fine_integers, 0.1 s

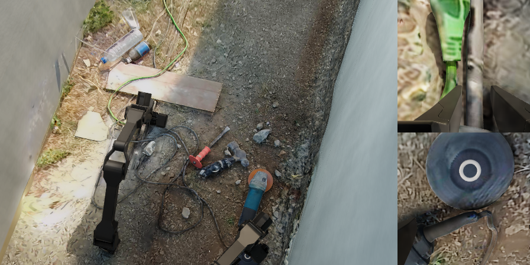R 199 -279 94, 0 -2 -100, -92 39 -1, 86. L 567 325 15, 43 8 -90, 18 -98 0, 22. Camera -123 -238 1764, 37 17 -91, 42 -91 0
19921,-27877,9416,17326,-26095,263,8575,56733,32460,1531,-30115,-2702,-7006,2221

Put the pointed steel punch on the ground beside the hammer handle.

19942,-27860,9431,17327,-26097,262,8600,56649,32436,1141,-30121,-2704,-6982,2100
